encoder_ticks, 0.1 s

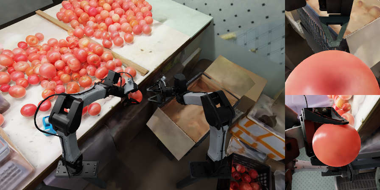R joints 21 119 67 31 -73 71, 374 -30 144, -8 99 -11, -1 -11 -99, 98. L joints -24 109 74 -17 47 42, 370 47 124, 9 -84 -54, -99 -11 1, 79. Camera -165 27 923, 57 -2 -82, 0 -100 2
2288,3403,2806,2405,1222,2853,98,1779,3290,2890,1859,2583,2527,79

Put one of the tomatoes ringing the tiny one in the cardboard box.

2287,3406,2810,2406,1222,2853,98,1780,3287,2890,1859,2610,2528,78
